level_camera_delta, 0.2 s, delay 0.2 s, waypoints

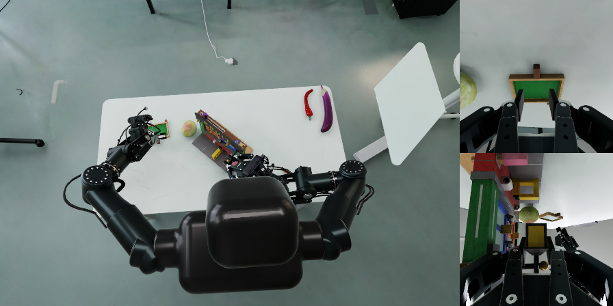R -10 1038 313, -67 50 55, -64 0 -77, 31. L -353 1127 445, -8 92 37, -98 -1 -19, 36. Camera 1214, -1 95 31, 100 1 0

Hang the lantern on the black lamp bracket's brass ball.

R504505506500503500469 L501500500501499499499
